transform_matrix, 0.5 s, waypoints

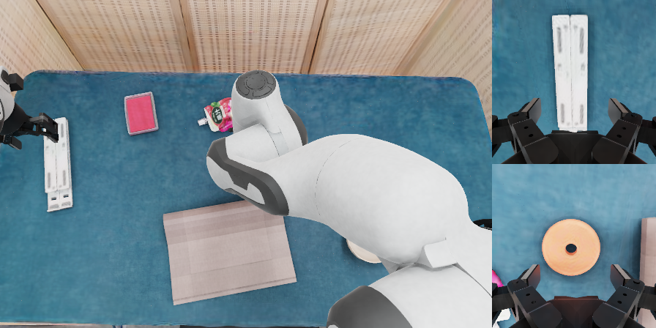R 581 4 55, -1 0 -100, -99 -16 1, 85. L 558 528 117, 0 0 -100, 29 -96 0, 79. Camera 246 -2 866, 37 2 -93, 8 -100 1
right matrix: 0.163 -0.987 -0.006 0.581 -0.987 -0.163 -0.004 0.004 0.003 0.007 -1.000 0.055; gripper: 0.085
left matrix: 0.958 0.288 0.003 0.558 0.288 -0.958 -0.002 0.528 0.003 0.002 -1.000 0.117; gripper: 0.079

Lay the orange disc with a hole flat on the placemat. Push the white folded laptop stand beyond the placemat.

right matrix: 0.161 -0.987 -0.006 0.584 -0.987 -0.161 0.000 0.014 -0.001 0.006 -1.000 0.054
left matrix: 0.958 0.287 0.003 0.558 0.287 -0.958 -0.002 0.528 0.002 0.003 -1.000 0.117
